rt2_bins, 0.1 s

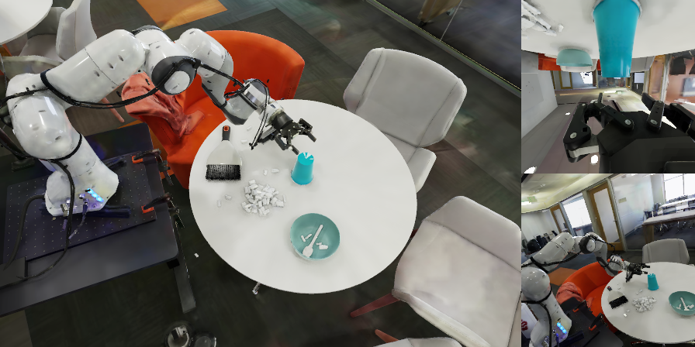R 736 -88 160, 33 -93 -16, 94 34 1, 88. Camera 296 -700 1062, 22 52 -83, 93 -36 2

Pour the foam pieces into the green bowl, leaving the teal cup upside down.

0 127 129 134 128 128 128 0
